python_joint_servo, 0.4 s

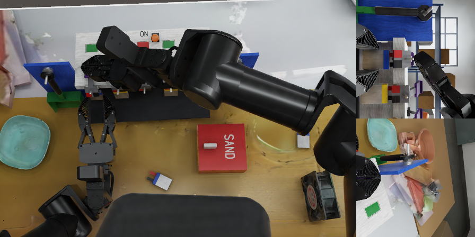R joints -54 -18 72 -92 -49 36 5, 468 192 248, 28 78 -56, 94 -34 0, 0. L joints -7 27 -62 -56 14 -59 54, 418 189 157, 99 1 14, 1 -100 -1, 33. Camera 96 1 1104, 27 -1 -96, -4 -100 0
right.servo_j([-0.947, -0.320, 1.263, -1.607, -0.859, 0.637, 0.083])
right.gripper.move(0.000)
left.servo_j([-0.127, 0.470, -1.090, -0.975, 0.236, -1.034, 0.944])
left.gripper.move(0.033)

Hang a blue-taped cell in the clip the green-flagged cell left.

right.servo_j([-0.959, -0.324, 1.282, -1.603, -0.874, 0.639, 0.080])
left.servo_j([-0.131, 0.473, -1.089, -0.984, 0.246, -1.027, 0.940])
left.gripper.move(0.000)
